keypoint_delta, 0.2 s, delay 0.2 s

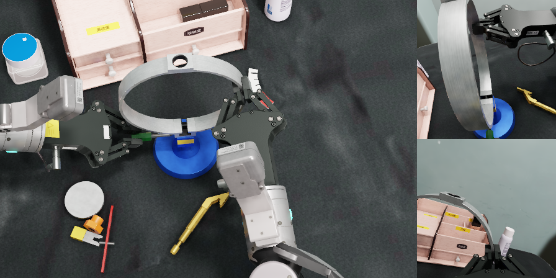R 42 681 419, -15 -16 98, 94 -32 9, 4. L -105 802 408, 83 52 20, 10 21 -97, 11. Camera 860, 0 89 45, 100 0 0

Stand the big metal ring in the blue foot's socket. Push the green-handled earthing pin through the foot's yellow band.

R500500500504498500496501500 L504499502498500509500505487
